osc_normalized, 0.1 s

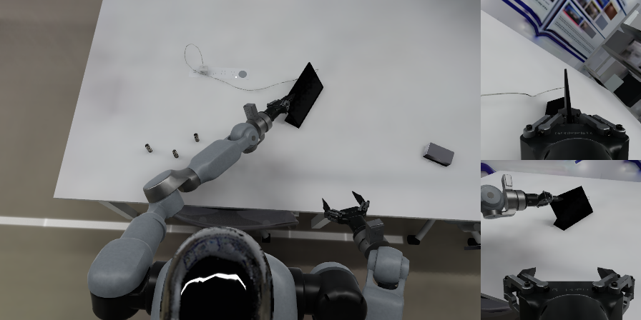R 304 -338 174, 79 23 -57, 28 -96 0, 102. L 723 -206 104, 75 -62 -22, -38 -68 63, 7. Camera 15 -22 1240, 35 1 -94, 5 -100 1

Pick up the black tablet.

[0.000, 0.000, 0.000, 0.000, 0.000, 0.000, -1.00, 0.010, -0.011, 0.038, -0.015, -0.012, -0.003, 1.00]
